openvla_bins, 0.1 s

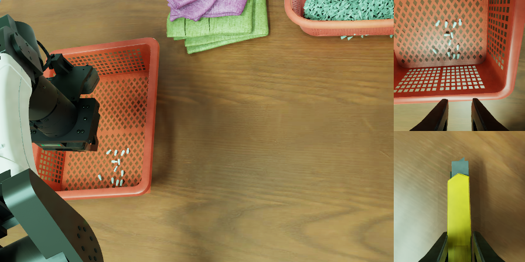R 387 16 802, 5 0 100, 86 -50 -4, 20. L -168 20 836, 27 41 87, 96 -1 -29, 19. Camera 852, -27 -40 -88

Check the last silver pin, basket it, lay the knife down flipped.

128 128 128 128 128 128 0 128 128 127 128 128 129 56
